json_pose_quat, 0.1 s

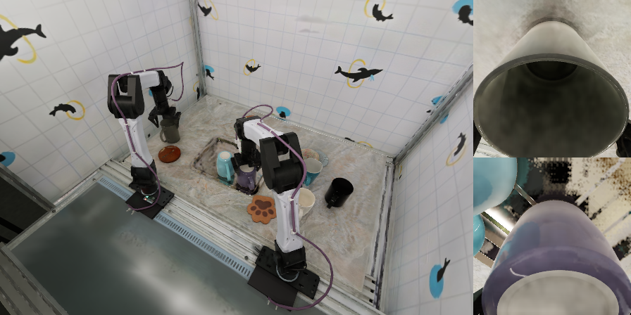R 259 -16 74, -1 -1 -100, 73 -69 0, 83. L 287 450 106, -6 -3 -100, 46 -89 0, 95. Camera -249 -264 783, 58 34 -74, 51 -86 0
{"right": {"position": [0.259, -0.016, 0.074], "rotation": [0.002, 0.919, 0.395, -0.006], "gripper": 0.083}, "left": {"position": [0.287, 0.450, 0.106], "rotation": [0.009, 0.971, 0.237, -0.035], "gripper": 0.095}}

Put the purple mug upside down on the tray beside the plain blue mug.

{"right": {"position": [0.262, -0.012, 0.071], "rotation": [0.001, 0.919, 0.395, -0.003], "gripper": 0.069}, "left": {"position": [0.303, 0.457, 0.097], "rotation": [0.004, 0.972, 0.233, -0.003], "gripper": 0.096}}
